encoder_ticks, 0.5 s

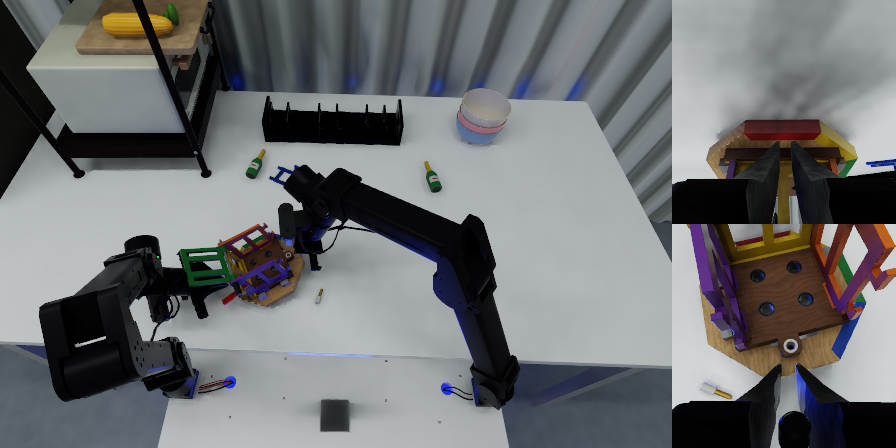R joints 51 122 107 -57 -15 -48, 268 92 101, 0 40 -92, 98 18 8, 12. L joints 23 70 26 -38 45 -99, 207 262 42, 33 -61 -72, 89 46 1, 9. Camera -171 4 853, 56 1 -83, 2 -100 1
2629,3438,3271,1400,1874,1506,12,2307,2840,2344,1620,2565,917,9

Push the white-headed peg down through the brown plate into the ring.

2753,3394,3245,1276,2090,1180,24,2311,2840,2344,1603,2538,928,9
